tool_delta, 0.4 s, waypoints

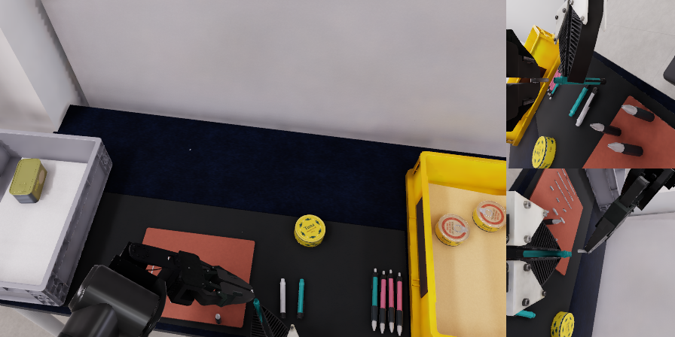R 13 913 255, -34 24 91, 94 1 35, 10. L -13 857 281, 81 58 1, -25 34 91, 6. Camera 1001, 0 83 55, 100 0 0

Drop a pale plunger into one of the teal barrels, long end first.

R500499501500500500490 L501498507500501500494
